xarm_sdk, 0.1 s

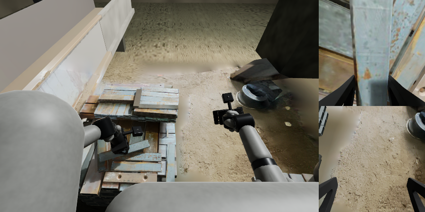R 597 -275 106, 74 -12 -66, 3 -98 21, 89. L 428 222 52, 2 -17 -99, -94 -34 3, 42. Base. Camera 64 61 717, 69 0 -72, 0 -100 0
right.set_servo_cartesian([596.7, -275.5, 105.6, 162.5, -46.3, 14.3])
right.set_gripper_position(842)
left.set_servo_cartesian([427.8, 222.4, 51.6, 178.0, -9.4, -69.8])
left.set_gripper_position(393)
base.move(0.0, 0.0, 0.0)

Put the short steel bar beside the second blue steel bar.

right.set_servo_cartesian([596.7, -275.4, 105.5, 162.5, -46.3, 14.4])
left.set_servo_cartesian([446.4, 191.1, 48.7, 178.5, -10.0, -83.2])
left.set_gripper_position(236)
base.move(-0.2, 0.0, 0.0)
